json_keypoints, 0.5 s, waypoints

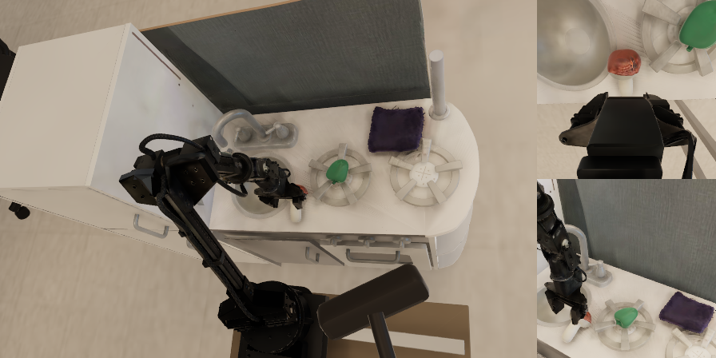R 223 54 76, -6 -1 -100, -1 -100 1, 44. Camera 3 -244 845, 30 39 -87, 13 -92 -37
{"arm": {"points": [229.3, 55.3, 195.5, 222.9, 86.4, 75.4, 222.2, 22.3, 76.0]}}

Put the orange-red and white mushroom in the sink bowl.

{"arm": {"points": [228.0, 54.9, 153.9, 219.4, 84.9, 33.7, 219.2, 21.3, 34.7]}}
